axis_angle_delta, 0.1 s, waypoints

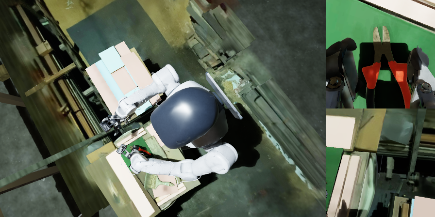R 465 -238 230, 83 13 -54, 14 -99 -3, 120. L 441 -41 76, 17 -44 -88, -94 -35 0, 50. Camera 175 -4 1297, -9 -14 -99, -84 55 0

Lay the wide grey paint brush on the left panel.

left position: -0.5 3.3 1.0; rotation: 0.52 0.48 -0.71 0.8; gripper: 5.1
